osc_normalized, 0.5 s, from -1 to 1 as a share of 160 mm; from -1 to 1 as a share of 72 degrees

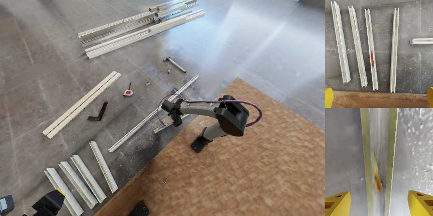R 238 -256 32, 0 0 -100, 98 -22 0, 57. L 272 356 325, 48 1 -88, 2 -100 0, 93. Camera 128 -32 729, 32 -30 -90, -68 -74 0

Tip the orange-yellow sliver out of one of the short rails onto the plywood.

[-0.004, 0.004, -0.001, -0.004, -0.001, 0.007, 0.63, 0.000, 0.000, 0.000, 0.000, 0.000, 0.000, -1.00]
